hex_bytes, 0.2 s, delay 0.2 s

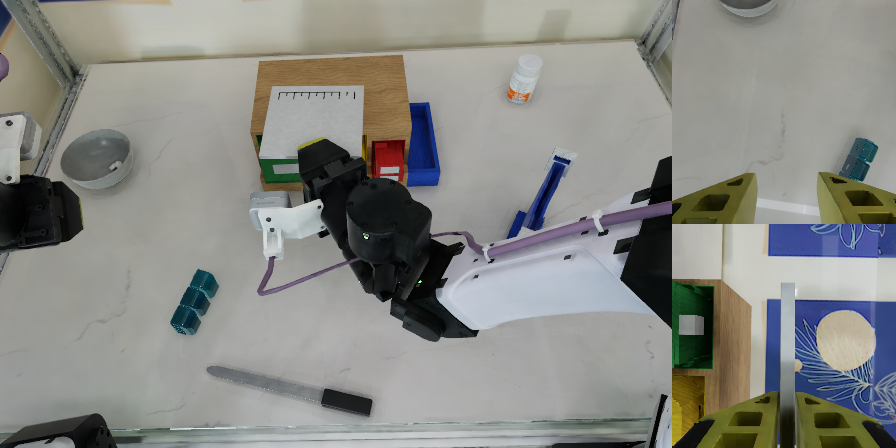R -54 426 381, -46 1 89, -1 -100 1, 6. L -330 408 277, -8 87 49, 99 0 16, 29. Camera 619, -4 84 54, 100 5 0

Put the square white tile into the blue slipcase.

800800800800800800FFF800800800800800800AD3
